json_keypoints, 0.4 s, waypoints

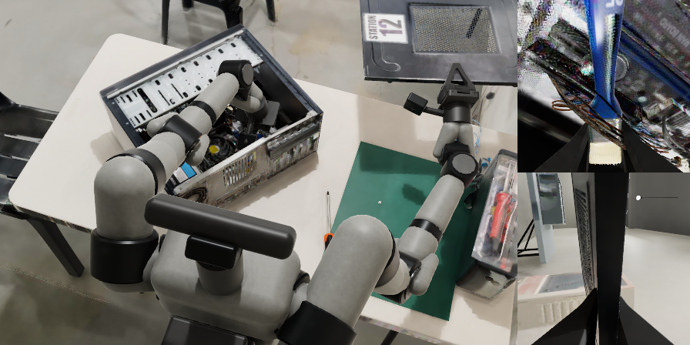R 659 -305 288, 96 20 21, -21 -3 98, 11. L 562 103 36, 17 -13 -98, 1 99 -13, 25. Camera -266 -126 1242, 49 14 -86, 28 -96 0
{"right": {"points": [543.9, -328.9, 262.2, 662.0, -304.7, 272.6, 655.4, -305.8, 303.1]}, "left": {"points": [540.9, 118.8, 153.4, 561.9, 125.9, 33.3, 561.5, 81.0, 39.1]}}

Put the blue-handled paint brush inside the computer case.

{"right": {"points": [543.9, -328.9, 262.2, 660.9, -305.0, 278.0, 656.6, -305.6, 297.6]}, "left": {"points": [539.4, 118.6, 150.4, 559.9, 133.2, 29.2, 559.5, 72.7, 37.2]}}
